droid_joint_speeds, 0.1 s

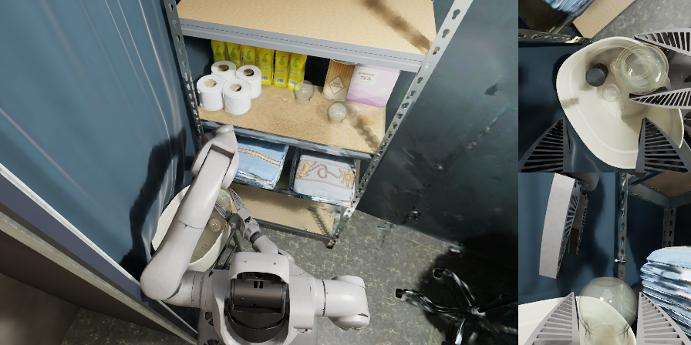R joints -50 -21 -53 -99 13 5 -11, 492 192 335, 75 66 -5, 66 -75 0, 85. L joints -84 -23 -173 -89 -132 37 -40, 482 276 394, -8 29 -95, -73 -66 -14, 105. Camera -182 -8 1538, 56 3 -83, 6 -100 1

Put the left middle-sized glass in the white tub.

[0.08, 0.27, -0.13, 0.25, -0.14, 0.01, -0.12, 0.34, 0.00, 0.00, 0.00, 0.00, 0.00, 0.00, 0.00, 0.12]
